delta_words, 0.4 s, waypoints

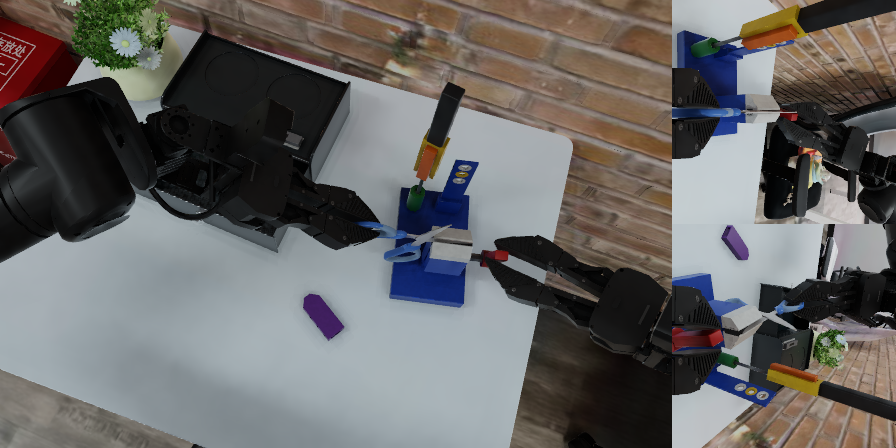R 199 645 219, -76 34 55, 51 -20 83, 19. L 34 624 249, 82 56 -12, -14 0 -99, 9. Camera 771, 0 93 38, 100 0 0

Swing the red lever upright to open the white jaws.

R right 7 up 9 away 10 tipnear 11 cw 5 tipleft 8 open 15 L up 7 close 9
